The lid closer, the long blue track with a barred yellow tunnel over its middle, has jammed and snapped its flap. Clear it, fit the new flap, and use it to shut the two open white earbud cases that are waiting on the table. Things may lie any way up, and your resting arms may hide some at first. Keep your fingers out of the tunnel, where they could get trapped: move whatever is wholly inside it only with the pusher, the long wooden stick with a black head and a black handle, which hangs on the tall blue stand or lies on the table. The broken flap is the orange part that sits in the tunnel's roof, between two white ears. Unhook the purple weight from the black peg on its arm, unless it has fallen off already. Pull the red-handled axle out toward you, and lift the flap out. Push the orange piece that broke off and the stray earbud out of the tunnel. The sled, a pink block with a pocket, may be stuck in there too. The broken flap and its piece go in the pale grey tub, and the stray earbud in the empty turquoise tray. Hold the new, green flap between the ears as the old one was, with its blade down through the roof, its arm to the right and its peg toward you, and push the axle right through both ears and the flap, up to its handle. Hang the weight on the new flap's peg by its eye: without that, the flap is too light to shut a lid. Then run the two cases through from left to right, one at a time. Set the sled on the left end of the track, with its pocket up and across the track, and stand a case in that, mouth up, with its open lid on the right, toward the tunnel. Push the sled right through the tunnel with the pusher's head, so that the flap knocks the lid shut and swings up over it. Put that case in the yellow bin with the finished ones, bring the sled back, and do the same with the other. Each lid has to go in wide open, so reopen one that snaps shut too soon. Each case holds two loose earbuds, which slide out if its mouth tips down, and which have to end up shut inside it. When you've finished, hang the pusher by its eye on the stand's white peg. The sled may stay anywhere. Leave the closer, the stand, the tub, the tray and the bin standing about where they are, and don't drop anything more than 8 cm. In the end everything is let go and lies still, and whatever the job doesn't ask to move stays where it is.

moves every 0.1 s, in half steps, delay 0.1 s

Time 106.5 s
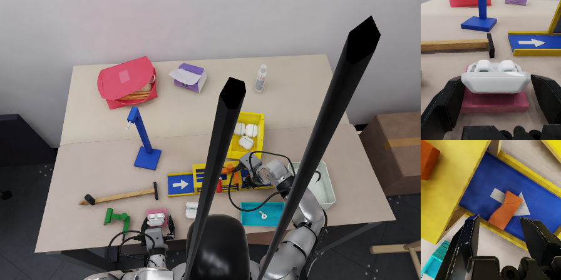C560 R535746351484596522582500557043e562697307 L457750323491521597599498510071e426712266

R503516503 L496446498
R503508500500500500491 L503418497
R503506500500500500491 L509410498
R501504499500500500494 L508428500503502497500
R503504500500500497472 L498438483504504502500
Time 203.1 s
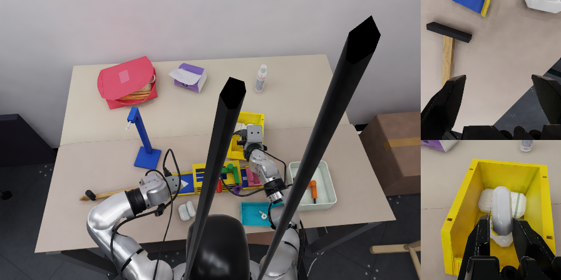C560 R533732387495554584600502504020e550708309 L456739325488599502547507412073e436682302

R493504522510502496490 L550526478485512514500
R491502519509500498490 L552520482487510512500
R494500517507500499490 L540516487491508511500
R494494514507498499490 L526510493494504508500
R492492512 L520508495495504507500
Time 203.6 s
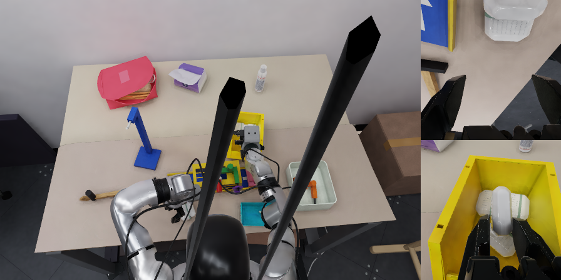C560 R532736390498551586600500502020e545708311 L467744321480598495537503407073e449681310

R492490512 L517506498497504506500
R490490512 L518506499497504506500e535482508
R491490511 L516504499500502506500e532478506
R490490509 L514506498500502506500
R490490509 L512508495497500506500
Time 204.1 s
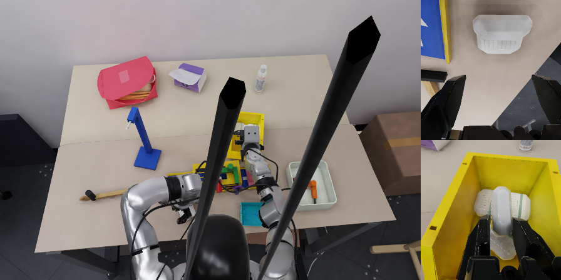C560 R533738391498551586600500502020e543708311 L471745321477597494533502406073e456679312

R491488511 L513504499497502506500
R491488511 L510502502e530482503
R490486509 L506500503e521480499
R490484507
R490482507 L497502500
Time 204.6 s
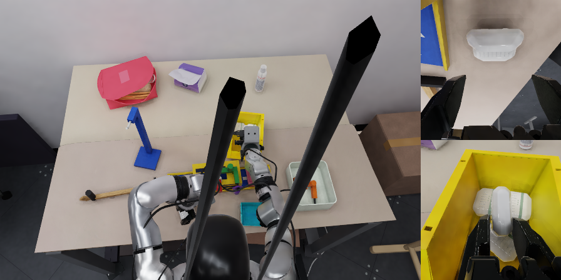C560 R533739391498551586600500502020e542707312 L474746320475596493532502405073e460677313

R490482507
R493486507
R494486505
R496490504
R496496501
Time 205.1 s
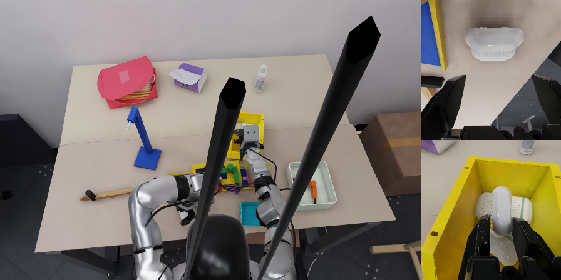C560 R532737392498549587600500503020e541707312 L474746320474596492532501405073e460677313

hold
hold
R499498501500500500520 L504510502500502497500
R499500501500500500520 L507518505500504494500
R500502500499500501514 L511530506500502492500
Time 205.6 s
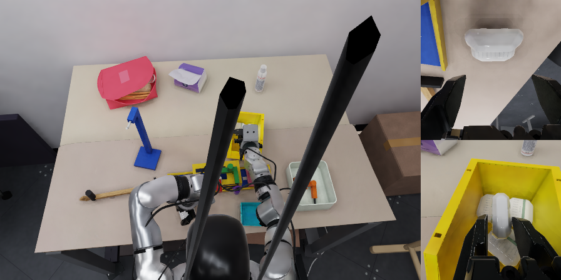C560 R531737392497549587600500503031e542707312 L474746320475596492532501405073e461677313

R500504497 L512538508502500493500
R502478490 L512540508e518520505
R502454482497500500500 L512538510e524518505
R502450476493492495500 L507526507
R494460473489480491500 L503516503
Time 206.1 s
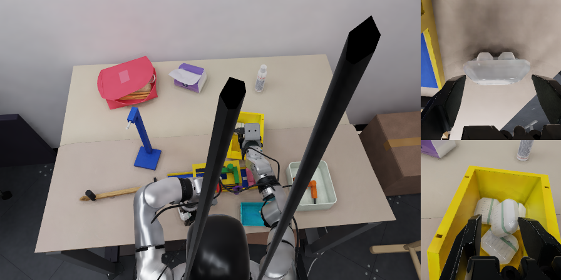C560 R533732391498549587600497504039e546706311 L477754322478597493531500405073e463681314

R500478470484472485500 L500508500499500501490
R503488468479468484500 L499504499499500501490
R500494465478464482506 L499504499500500500472
R503496465477464481506 L497502500500500500477
R504500463478466479506 L499502499500500500488
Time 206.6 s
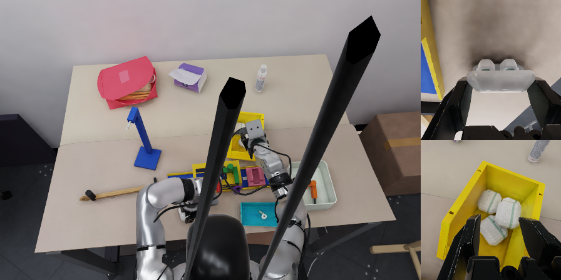C560 R534726385487559579596487526042e554701311 L477755322478597493532500405054e464682314

R507502463478466479500 L500502497500500500490
R513504464480466478500 L499478499500500500490
R514502465480466478500 L499454499500498500490
R513506467480466478500 L493454504507494493490
R515508467480468478500 L488472505513492485490
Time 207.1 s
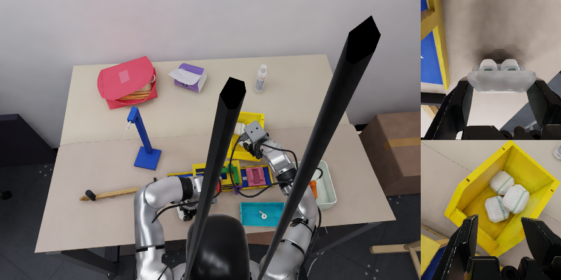C560 R535725378477573564582479554046e558694310 L476751323478597495532502405053e462679313

R517510468480468478506 L478488509524488478490
R520508468480468478506 L481492512529486473490
R518510470480468478505 L481492512532484470490
R521512470480470478500 L487492515534484472490
R521512470481470479500 L489492515534484472490
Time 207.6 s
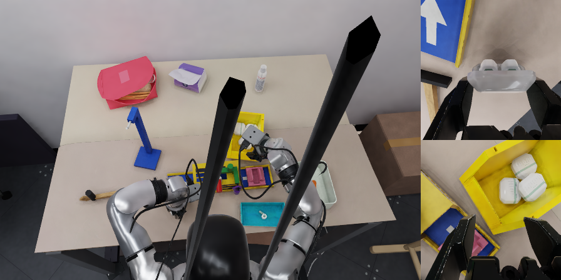C560 R536726372475586545560477577053e559688311 L469749325492599511545514412053e446677308

R521512470482468478500 L494492514534482472490
R522514471482468478505 L494492514534482472490
R520516471482468478505 L497490514535482473490
R521516473482470478500 L499490517535482473490
R515518472481468479500 L502490517535482473490
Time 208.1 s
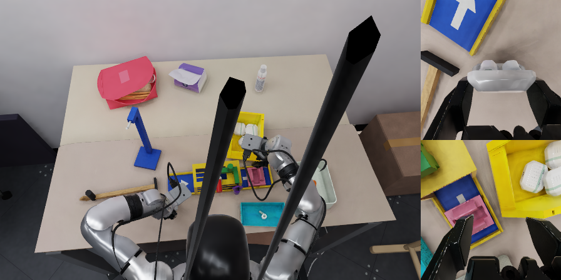C560 R538729365480595526533482593057e558686311 L466749328507594533563522425053e433679298

R514514479485474484500 L505490517538480473490e466524458
R512512483489480488500 L506488516538478473490e471526459
R510508488493484490500 L511484517539478475490
R509508489493486490500 L511478520539478475490
R507508490492486491500 L511480515539476475490
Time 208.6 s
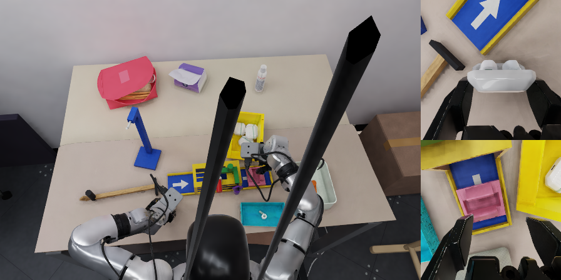C560 R540732361488598513513489599057e557686312 L465749330514582556579525444053e426684289

R505508490493486493500 L509482513538474476490
R509508492493488493500 L508484509538474476490
R509506492493490493500 L505482506536474477490
R509506492493492493500 L503480500536476477490
R507506493496492493500 L499476499536476477490
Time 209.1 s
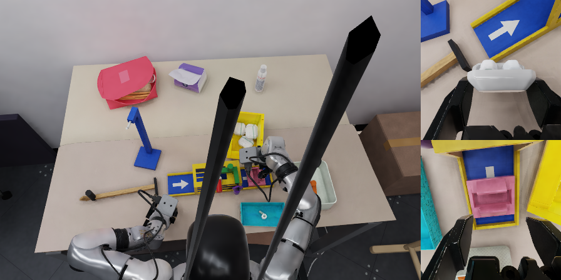C560 R540735358494600505500495600057e556686312 L465748332510562577592524469053e424690285

R507506496497494494500 L489474497536474477490
R503504497497494497500 L482470495536474477490
R503504497497496497500 L463464493538472479490
R504504499497498497500 L454460491538474479490
R506504500 L445458491533478480490
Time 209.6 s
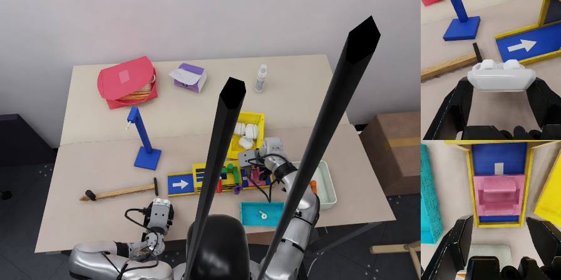C560 R541736356498600502493498600057e555686312 L460743331499540592599515494053e423695281

R504502502500500500500 L447462492528482483490
R506500500500500500500 L455466493522486485490
R506500500 L468474494516490488490
R506500500 L472480496510494491490
R506500503 L476484495509496492490
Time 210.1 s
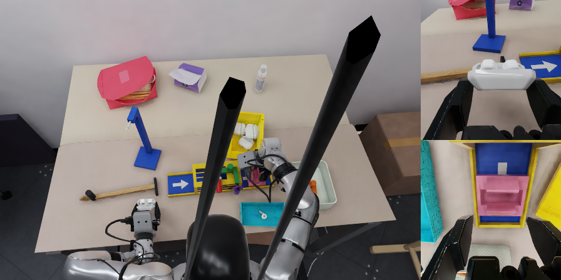C560 R541737356499600501491499600057e555686312 L449736330490525596600505509053e422694276

R506500503 L480488494506496495490
R506500503 L486492494506496495490
L486492494504496496490
Re496490501 L485492495504498496490
Re496488501 L485490495504498496490
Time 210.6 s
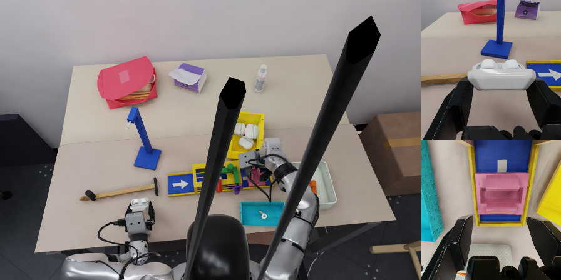C560 R542737356499600501492499600057e555687312 L445734330488521597599501512053e421693275

L487494495
L493498495
L497500494
L499502496
L499502496
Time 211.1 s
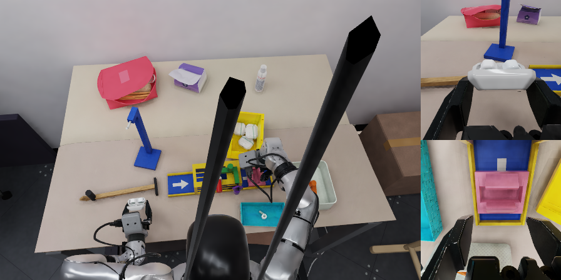C560 R542737356499600501492499600057e555685313 L443733330487518597599499513053e421692274

L499502496
R499496501 L500502494
hold
hold
hold
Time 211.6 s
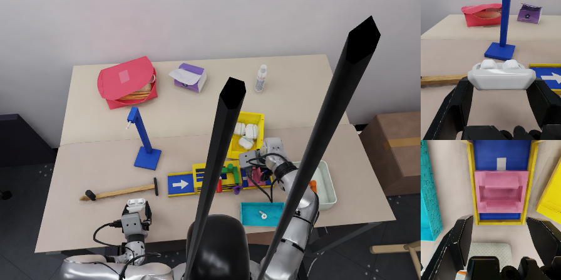C560 R542737356499600501492499600057e555685313 L443733329487519597599499513053e421692274

hold
R506506503
R511514506
R510526505
R504534502
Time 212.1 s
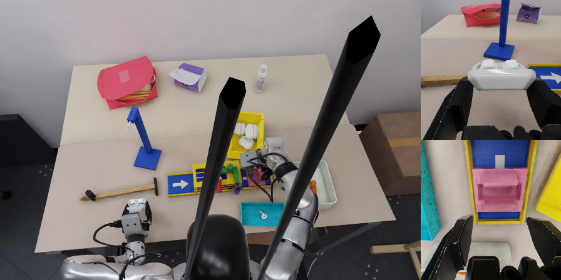C560 R543738357499600501493499600057e555686313 L443733329488519597599499513053e421691274

R503536500
R503536500
R503526500
R501514499
R501506499500500500491
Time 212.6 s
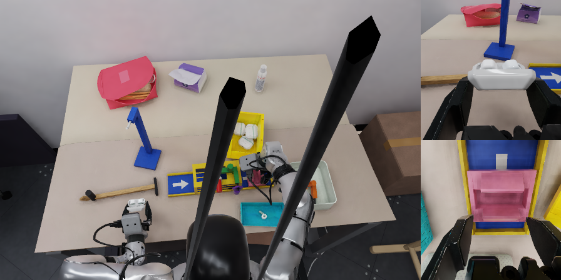C560 R543744357498600501493499600057e553690313 L443733329488519597599499513053e421691274

R501506499497500500491
R503506497497500500494
R503504497
R500504497
hold
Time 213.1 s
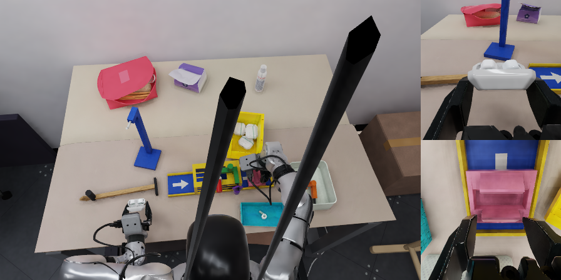C560 R543745357498600501492499600049e553690313 L443733329488519597599499513053e421691274

R501500499500500500478
R500500500500500500478
R499500501500500500488
R499500501500500500488
R499500501500500500488
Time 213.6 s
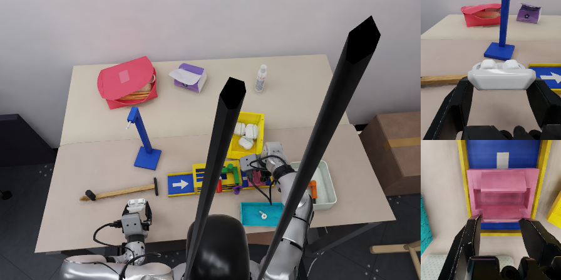C560 R543745357498600500493500600040e553690313 L443733329488519597599499513053e421691274

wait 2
R500482500500496500490
R501464499
R512444472499482501490
R525438447497472503490
R520448424496464501490
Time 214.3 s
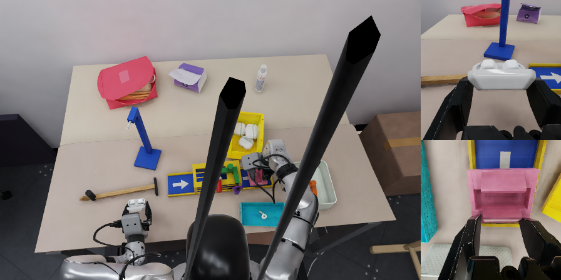C560 R545738355497600500488499599040e557686311 L443733329488519597599499513053e421691274

R502462419496460501490
R496470425496464501490
R485474427497464500490
R470476427497460500490
R470480438497466500490
